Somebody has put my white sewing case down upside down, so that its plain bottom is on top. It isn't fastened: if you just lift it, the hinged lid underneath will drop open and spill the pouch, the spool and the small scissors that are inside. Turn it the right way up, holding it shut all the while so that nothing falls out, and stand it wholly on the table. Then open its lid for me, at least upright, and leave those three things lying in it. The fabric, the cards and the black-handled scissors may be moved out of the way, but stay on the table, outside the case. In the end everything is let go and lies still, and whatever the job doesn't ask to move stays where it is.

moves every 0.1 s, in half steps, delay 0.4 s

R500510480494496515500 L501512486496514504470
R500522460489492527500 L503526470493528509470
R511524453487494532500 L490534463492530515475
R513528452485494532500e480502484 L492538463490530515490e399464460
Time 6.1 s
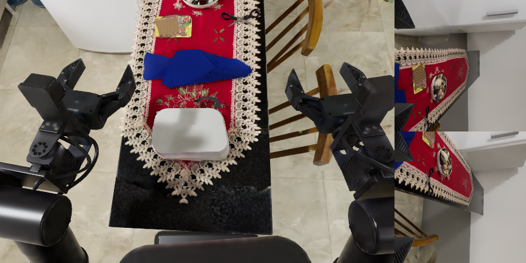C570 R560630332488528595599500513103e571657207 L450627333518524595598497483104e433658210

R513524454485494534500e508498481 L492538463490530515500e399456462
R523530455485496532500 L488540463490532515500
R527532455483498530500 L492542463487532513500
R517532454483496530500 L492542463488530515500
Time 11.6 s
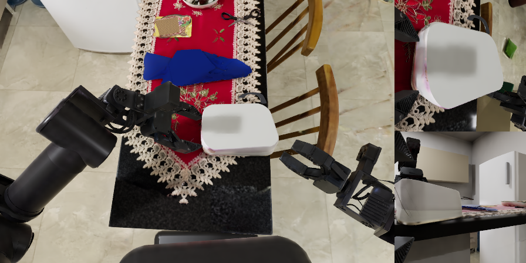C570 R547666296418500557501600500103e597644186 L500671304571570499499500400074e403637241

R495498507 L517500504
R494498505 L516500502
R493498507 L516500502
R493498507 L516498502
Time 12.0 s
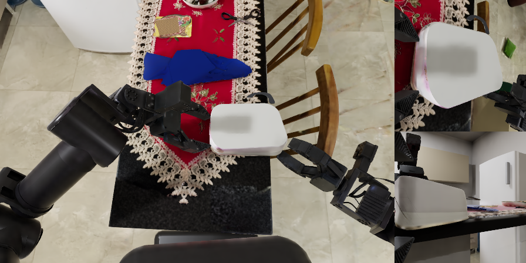C570 R545666297418500557500600500103e596645187 L505671304571570499499500400074e406638243

R496498504 L508498501
hold
hold
hold
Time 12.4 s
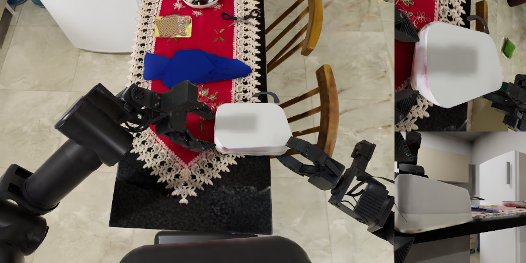C570 R544666298418500557500600500103e596645187 L508671305571570499499500400074e408639245

R502504502498500502460 L476496503
R508510501498500502460 L452490501
R506508499500500500460 L445492496500494498500
R502504500500500500460 L453496489499488494500
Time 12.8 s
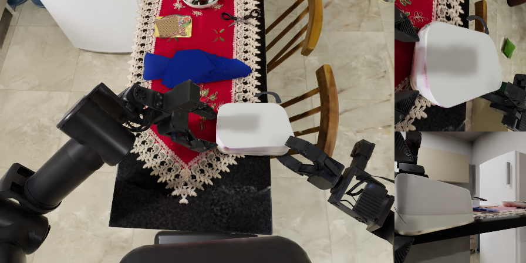C570 R544666298418500557500600500103e596645188 L509671305571570499499500400074e408639245

R500500498500500500460 L464504480499480488500
R502500498500500500460 L469508475500476484500
R502478498500500500460 L472512467498474482500
R502458498 L470512465498472482500
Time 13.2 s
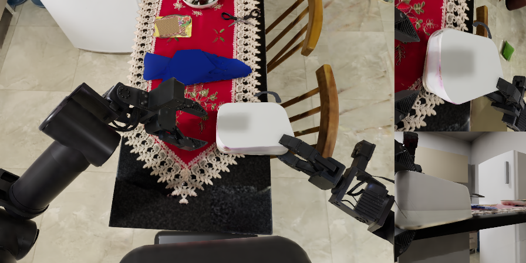C570 R545667298418500557500600500074e596645188 L501668305572569502502501400074e404638240

R494438499510500495490 L483512474497484488500
R486432499517500490490 L494512481496496496500
R484430500517500490490 L499504494
R484442500515500492490
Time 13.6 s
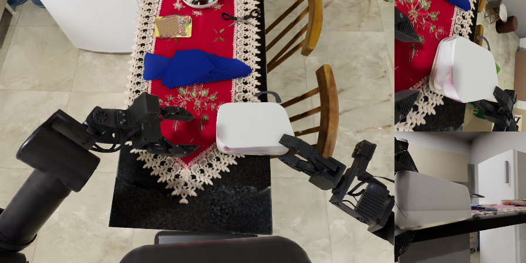C570 R545665298418500557500600499074e596645187 L495667303578560517520502402074e400641225

R486452499513500493490
R486462501509500493490
R490468501510500495490
R492474499508500497490
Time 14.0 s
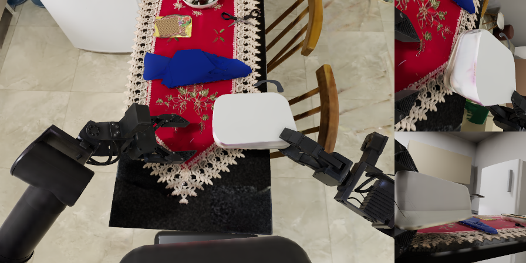C570 R542653298418500557506599508074e596644185 L494669300579557520524500403074e399643217

R494476501506500499490
R494480501506500499490
R494480501506500497490
R494478501506500497490
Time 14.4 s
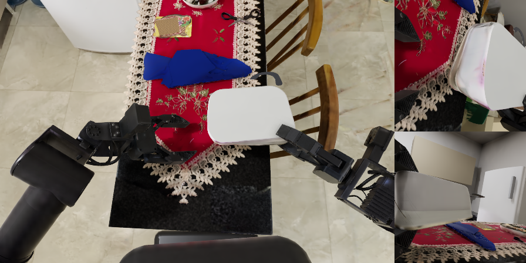C570 R540646298418501557512598515074e596644184 L494669300579557520524500403074e399643217

R496480500506500499490
R498484502
R500488502528500483490
R500492502554500464490
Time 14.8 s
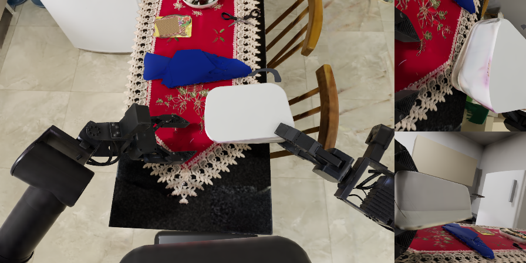C570 R538643298418501557513597518074e595644184 L494669300579557520524500403074e399643217

R500482500574500454490
R498480498583500447490
R493486493592498440490
R486492485596496436490
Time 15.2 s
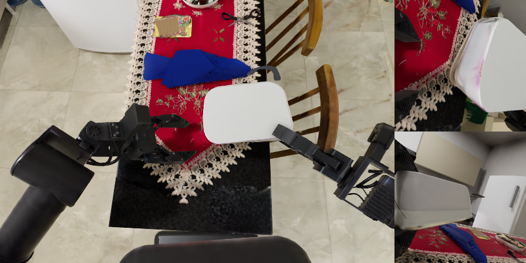C570 R538643299418502557524592532074e593645184 L494669300579557520524500403074e399643217

R482496484595494434490
R485500488592496436490
R491502493590498438490
R496502496588498440490e507510529
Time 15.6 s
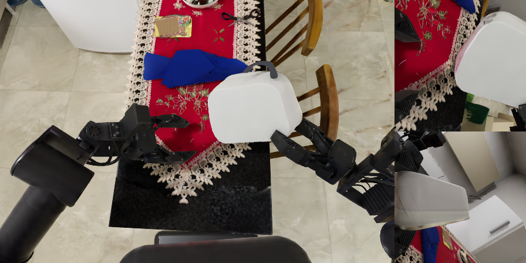C570 R540641300419501559554543573074e588646179 L494669300579557520524500403074e399643217

R498498502584498443490e516512540
R500500502582498443490
R505492506577500450490
R509490509572502456490
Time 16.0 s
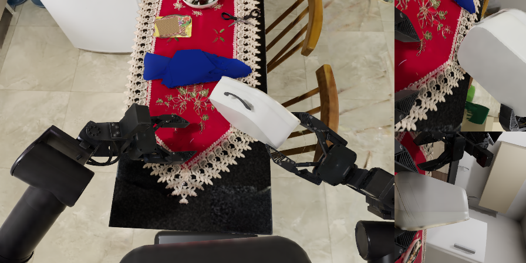C570 R538641298418501558552459575074e585646178 L494669300579557520524500403074e399643217

R509488507542502477490e503508528
R509486509512502497490e515496508
R504496502
hold
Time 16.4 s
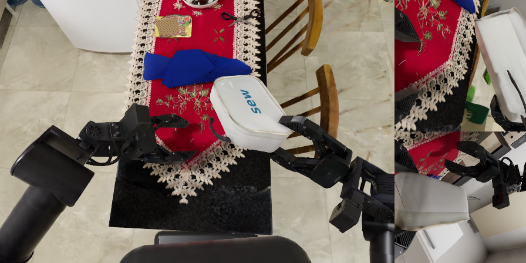C570 R537643297417502556522409535074e586649186 L494669300579557520524500403074e399643217

hold
hold
R508524501511502489490
R519552504520502478490
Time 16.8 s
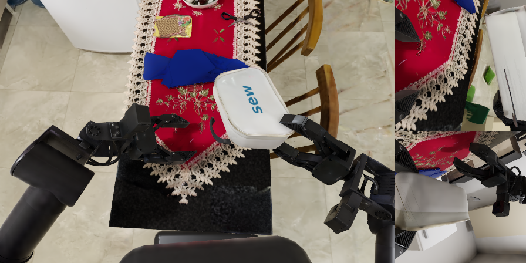C570 R538641299418500557517404524074e586651189 L494669300579557520524500403074e399643217

R530560513522506476490
R530556515524506475490e492508519
R519526510515504488490e512496503
R519522506511502489490
R515538504514502484490
R517532508515504486490
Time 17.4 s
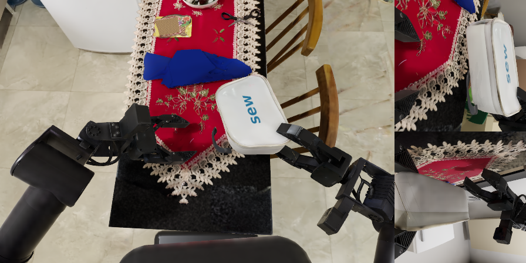C570 R540653299419507559500401512074e583652192 L494669300579557520524500403074e399643217

R513508511509504493490e513494489
R509504509508504497490e532484477
R502524496503500494490
R502524496502500496490
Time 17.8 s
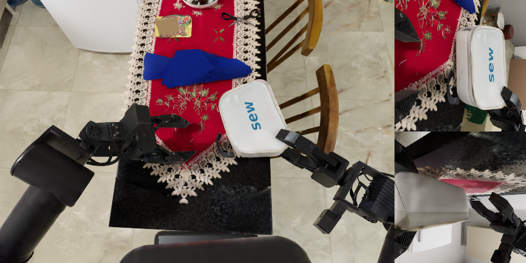C570 R543661299421510560489401502074e582653194 L494669300579557520524500403074e399643217

R504512500504500498490e523488486
R502504502e534482480
R498512496
R498514496
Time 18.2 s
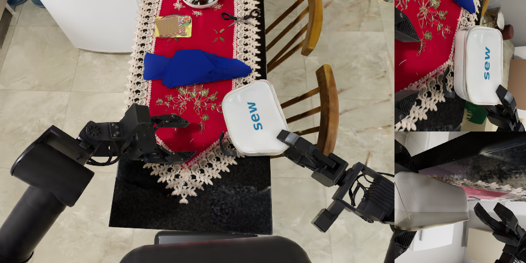C570 R545665300422511562485401498074e584652192 L494669300579557520524500403074e399643217

R500514500e525486487
R500512502e529482487
R497512494
R500504498
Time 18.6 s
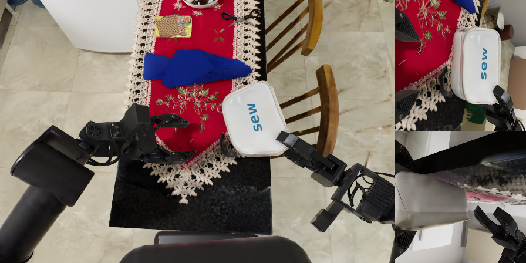C570 R545667300422511562484401496074e588650190 L494669300579557520524500403074e399643217

hold
hold
hold
R502502500500500500531
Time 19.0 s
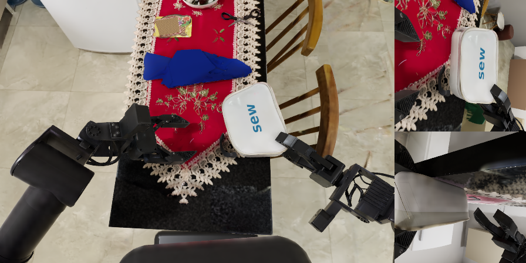C570 R545668301422510562484401496074e591648189 L494669300579557520524500403074e399643217

R504502498500500500531
R517502492500502498526
R531504487500502498512
R534504482e531478485
R531504485e531478487
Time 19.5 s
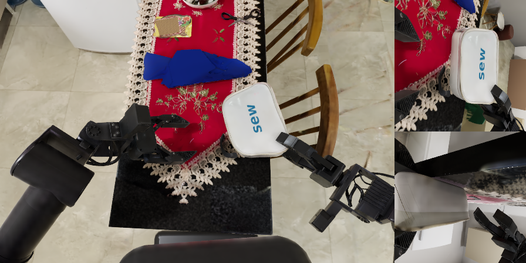C570 R545668301422510562485401496084e592648189 L494669300579557520524500403074e399643217

R523508486
R513506493
R513504495
R515502492
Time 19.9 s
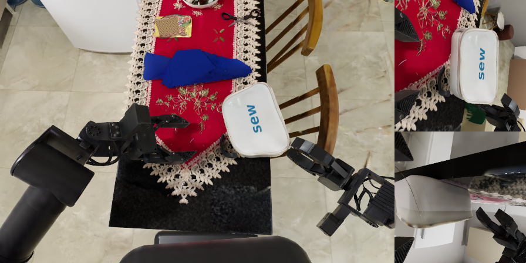C570 R551667298423509563484401495104e594646187 L494669300579557520524500403074e399643217

R517504492
R515504492
R515504492e517486494
R513504493e517486494
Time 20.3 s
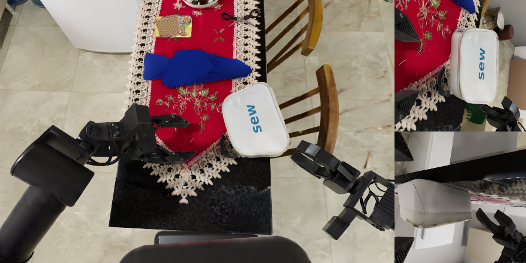C570 R554668297423510563484401496104e597644186 L494669300579557520524500403074e399643217

R505506493
R502504498
hold
hold
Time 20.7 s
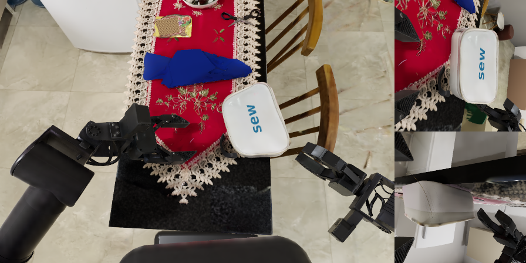C570 R557668296423510563484401495104e599642185 L494669300579557520524500403074e399643217

R514498523501500492460 L507504505500504500500
R529492543502502486460 L511510513
R534484557504504481460 L512512519500504500500
R530486557504504481460 L516508516500506500500
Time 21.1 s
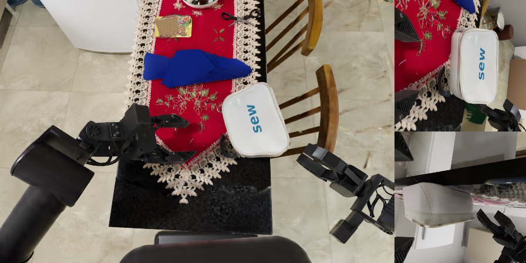C570 R557668295423510563484401496104e600641185 L494669300579557520524500403074e399643217

R508484557504502483465 L516508518500506500500
R484484556504502483475 L516508518502506500500
R470482556504502483487 L509504513
R466478554504500485495e506504536 L505500506
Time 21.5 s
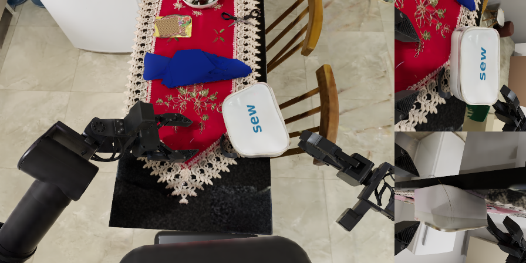C570 R562667303425517564474404495062e603641190 L496671301580558517521499402074e400643220

R460482536505500491500e501504524
R458490519503500494500
R448498502
R441496494
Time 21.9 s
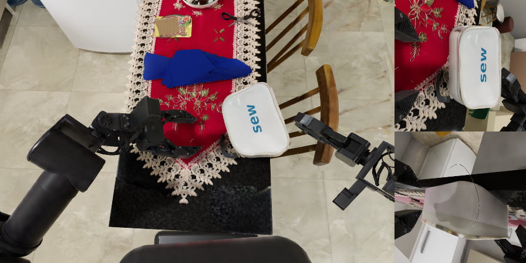C570 R560665314429525566462408495033e604642197 L498672304580558515518500402074e402643223

R436500489
R432502485
R434502485
R438502486e481510488
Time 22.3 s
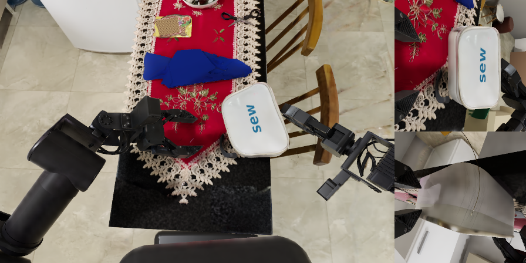C570 R551663318431527567458409493032e602644199 L498672304580558515518500402074e402643224

R453502489e487506491
R461502488
R477492492
R479482490
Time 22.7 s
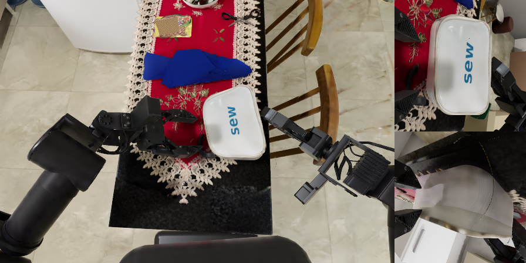C570 R538663316431526567458409493032e596647197 L498672304580558515518500402074e402643224

R477470488
R475462489
R471458489499496508500
R469460489498496516500
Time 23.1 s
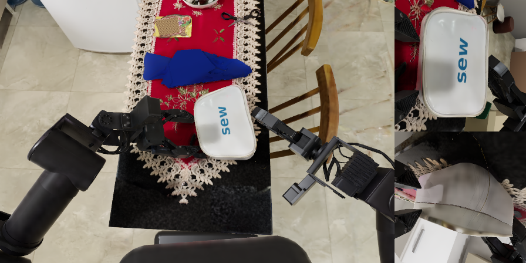C570 R534662316432527568458409494032e594648196 L498673304580558515518500402074e402643224

R467464489495496527500
R467466489493498533500
R467468491494498535500 L473496495
R467466491492500537500e483506490 L445496490
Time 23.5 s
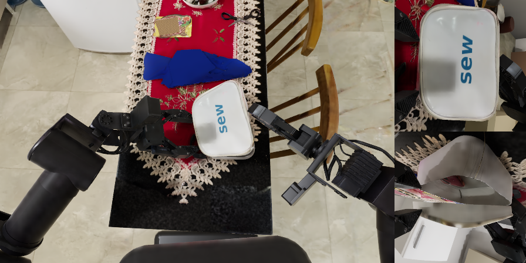C570 R530654315430524567462408494032e594649196 L498673304580558515518500402075e402643224

R469464495493500531500e487504491 L422500486
R469464491494500523500 L422498484
R473464495498500518500 L430498485
R465470492499500508500 L430498485
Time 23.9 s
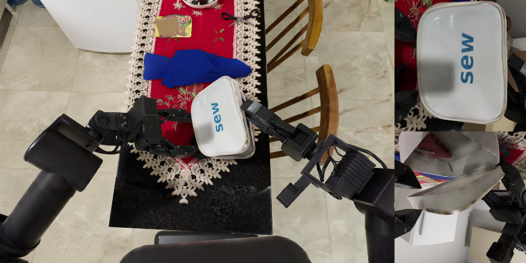C570 R524645313425509565486401497032e589651195 L495671304581557515518501402075e400642222

R457474493e498500498 L428494484
R451472489e502500500 L424494484
R446482486 L424494484
R444486486 L424494484
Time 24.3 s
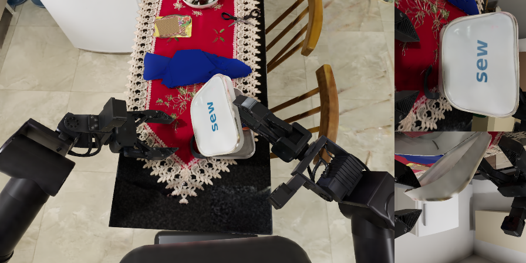C570 R518638312425500566501400501032e586652194 L482669302581557515518501402075e393637215

R446484488 L424494486
R444490488e498502504 L453502491
R445496490e507500505 L481508494
R448500485 L495506494
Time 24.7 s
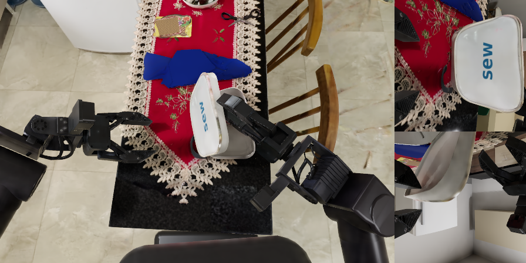C570 R508634310425500566501400501032e584652194 L468665299581556515517501402075e387632209

R467496491 L496504496
R475498495 L498504496
R477502496e513498509 L498504496
R477502496e519496510 L498502498
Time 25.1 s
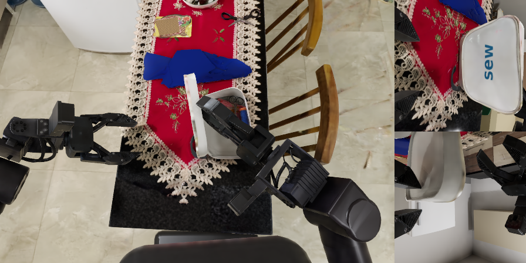C570 R498634309425500566501400501032e582653194 L461664298581557515518501402075e385629205

R479504494
R481502496
R486502498
R486500498e509498509
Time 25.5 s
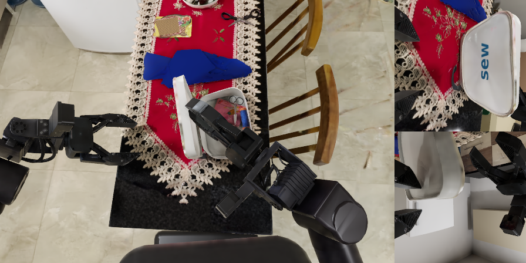C570 R493634308425499566502400501032e581654194 L460665297581557515518501402075e385629205

R486502498e513498511
R490500497
R496498498
hold
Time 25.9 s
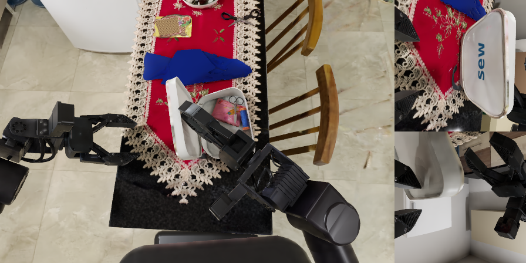C570 R489635307425499566502400501032e581654195 L460665297580557515518500402075e385629205

hold
hold
hold
hold
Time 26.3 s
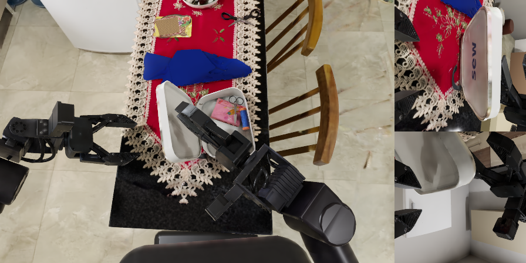C570 R488635306424499566502400501032e583653196 L460665297580557515518500402075e385629205

hold
R527490491500500500540
R554482480500500500540
R568484477500500498540
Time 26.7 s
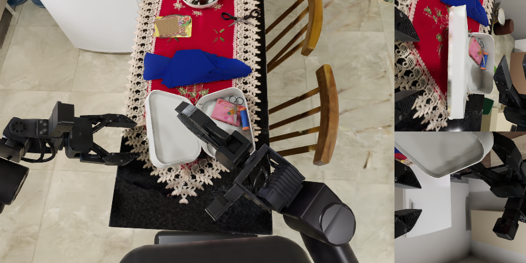C570 R488635306424499566502400501032e583653195 L460665297580557515518500402075e385629205

R541494486500500498540
R543494487500500498533
R556486478500500500522
R570486476500502498510
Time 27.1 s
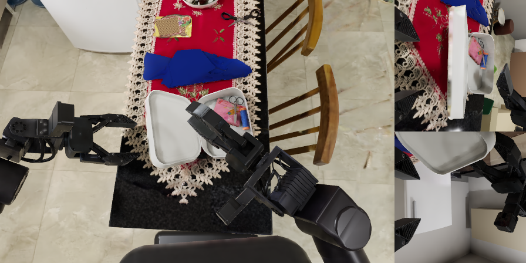C570 R495632304424499565502400501064e588651193 L460665297580557515518500402075e385629205

R541496486
R543496485e536466478
R556486478e545452469
R562488477
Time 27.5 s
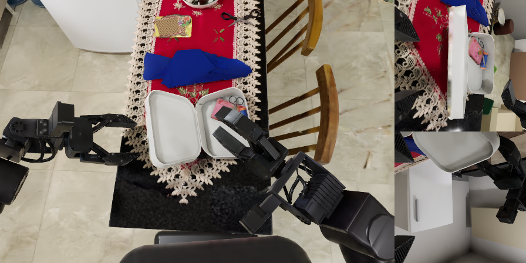C570 R505629300424498565503400500102e596645188 L460665297580557515518500402075e385629205

R543496485
R535498488
R533494486
R533496488
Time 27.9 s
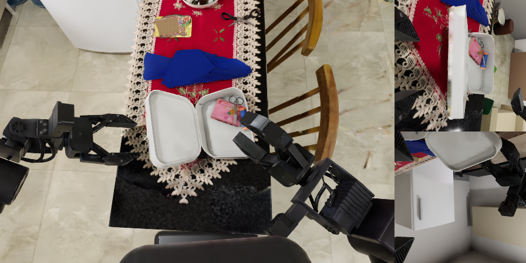C570 R515626297424498565503400501104e604637182 L460665297580557515518500402075e385629205

R527496491
R521498494
R517500494
R515500494
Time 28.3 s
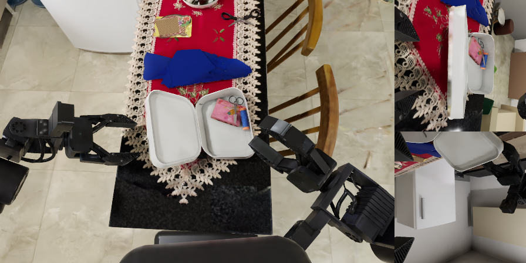C570 R522624294424499565502400501104e607632178 L460665297580557515518500402075e385629205

R516500496
R516500496
R516500496
R512502497
